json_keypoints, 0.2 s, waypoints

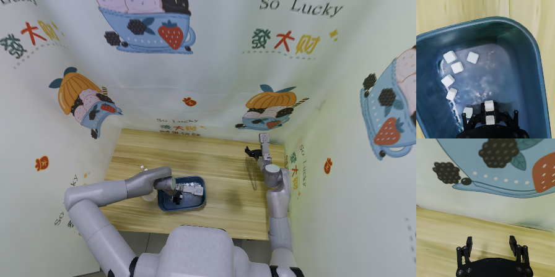R 563 -228 142, 79 14 -60, 17 -99 -1, 70. L 316 156 20, 0 -14 -99, -100 2 0, 16. Camera 74 -11 1181, 46 3 -89, 6 -100 0
{"right": {"points": [468.4, -244.2, 214.0, 555.4, -183.3, 142.2, 570.4, -272.0, 141.4]}, "left": {"points": [315.9, 173.6, 138.7, 297.7, 156.6, 20.0, 333.5, 156.0, 20.0]}}

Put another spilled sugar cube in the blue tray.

{"left": {"points": [315.5, 172.9, 138.5, 299.7, 156.1, 19.6, 331.5, 155.5, 19.7]}}
